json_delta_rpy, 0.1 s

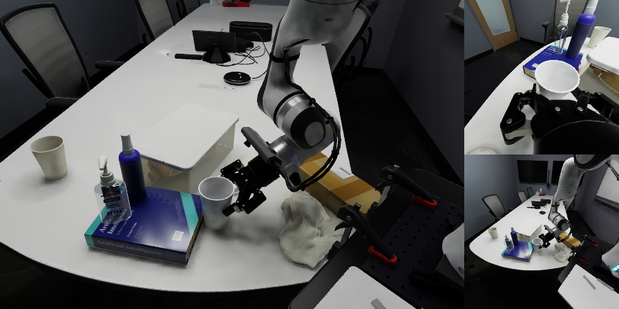R 494 157 71, 33 80 -51, 93 -38 0, 87. Camera 79 543 610, 57 -59 -57, -70 -72 5

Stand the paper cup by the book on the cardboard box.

{"arm": {"grip": 0.93}}
